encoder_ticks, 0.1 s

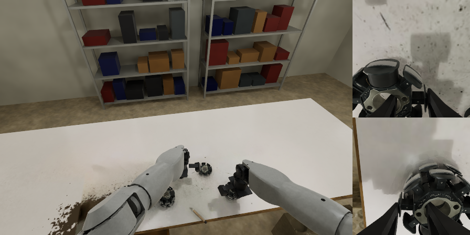R joints -35 -35 63 69 32 -15 66, 571 -220 49, 0 1 -100, 96 27 0, 33. L joints 45 8 -62 -37 -32 26 56, 690 57 43, 13 2 -99, -99 0 -13, 35. Torso joints -65. Base. Camera 157 55 912, 76 2 -65, 0 -100 -3
1646,1647,2764,2838,2413,1883,2804,33,2561,2139,1342,1622,1683,2339,2690,35,-65,0,0,2048

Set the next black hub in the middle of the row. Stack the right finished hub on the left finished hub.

1646,1647,2764,2837,2414,1883,2803,47,2570,2104,1343,1685,1683,2315,2666,18,-65,0,0,2048
